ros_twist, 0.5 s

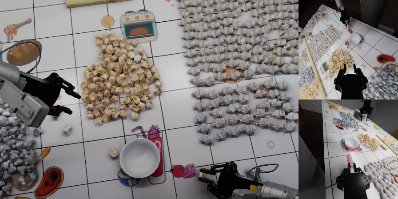R 208 -70 34, 46 75 -48, 88 -32 34, 13. L 398 206 134, -16 -64 -75, -69 62 -38, 31. Camera 118 75 894, 32 -5 -95, -16 -99 0

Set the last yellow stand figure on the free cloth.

right_twist: {linear: {x: 0.001, y: 0.000, z: 0.001}, angular: {x: 0.00, y: 0.00, z: 0.00}}
right_gripper: {position: 0.028}
left_twist: {linear: {x: 0.000, y: 0.000, z: 0.000}, angular: {x: 0.00, y: 0.00, z: 0.00}}
left_gripper: {position: 0.032}
